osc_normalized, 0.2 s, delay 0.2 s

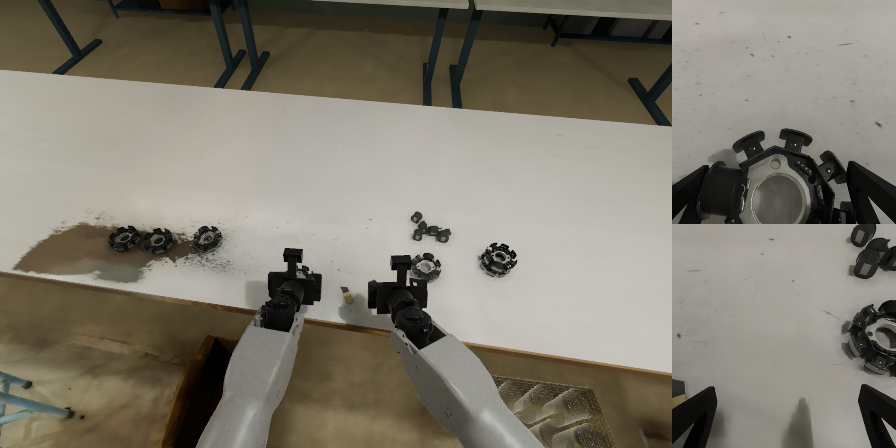R 538 -76 87, 79 3 -61, 4 -100 0, 89. L 572 161 57, 78 -7 -63, -8 -100 1, 84. Base. Head 0 53. Camera 158 58 836, 60 1 -80, 1 -100 -1

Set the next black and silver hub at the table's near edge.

[0.000, 0.000, 0.000, 0.000, 0.000, 0.000, -1.00, -0.020, -0.045, -0.006, -0.003, -0.005, -0.017, -0.49, 0.000, 0.000, 0.000, 0.000, 0.000]
